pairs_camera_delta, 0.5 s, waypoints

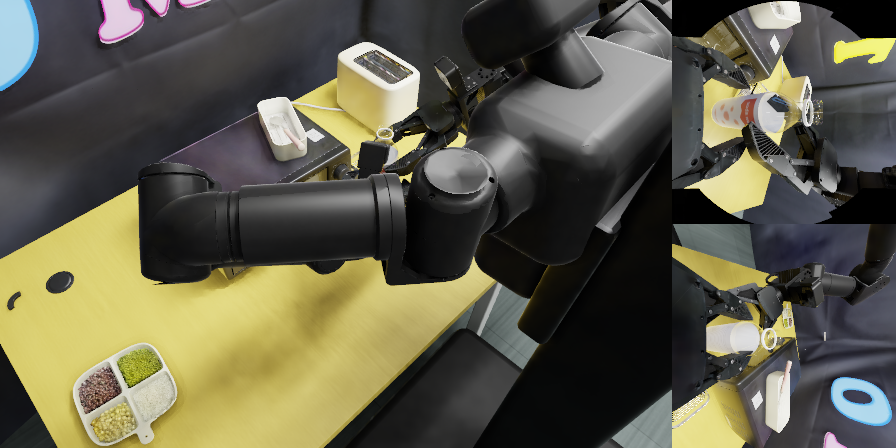R 86 -126 1007, -83 55 9, -40 -69 60, 59. L 95 -93 1059, 26 -40 88, 96 22 -18, 90. Camera 927, 0 -65 -76

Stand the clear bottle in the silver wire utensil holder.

R: position x=+7 y=-50 z=+43 rotation rx=-0.2 ry=+8.5 rz=+10.5 grip=-6 | L: position x=-17 y=+25 z=-52 rotation rx=-0.1 ry=-0.3 rz=-0.4 grip=+2
